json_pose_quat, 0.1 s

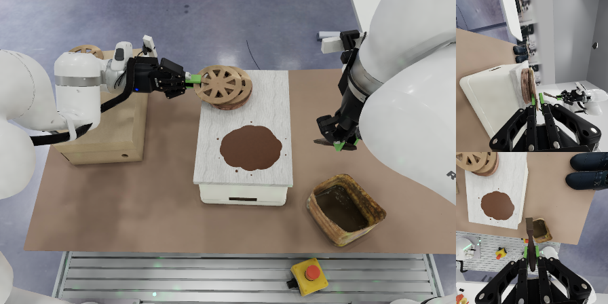R 290 -187 341, 4 2 -100, 20 -98 -1, 20. L 558 113 196, -5 -100 -7, 0 -7 100, 14. Camera -11 0 869, 47 4 -88, 0 -100 -4
{"right": {"position": [0.290, -0.187, 0.341], "rotation": [0.005, -0.995, -0.102, -0.022], "gripper": 0.020}, "left": {"position": [0.558, 0.113, 0.196], "rotation": [0.683, 0.730, -0.016, -0.019], "gripper": 0.014}}

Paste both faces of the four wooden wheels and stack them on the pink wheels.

{"right": {"gripper": 0.000}, "left": {"position": [0.558, 0.115, 0.193], "rotation": [0.682, 0.731, -0.016, -0.018], "gripper": 0.029}}
